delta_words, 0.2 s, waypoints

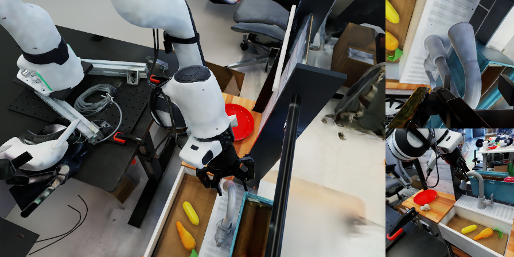R 107 611 194, 32 87 -38, 95 -30 12, 64. Camera 914, 0 84 54, 100 0 0

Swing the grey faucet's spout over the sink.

R right 1 down 1 near 1 close 1
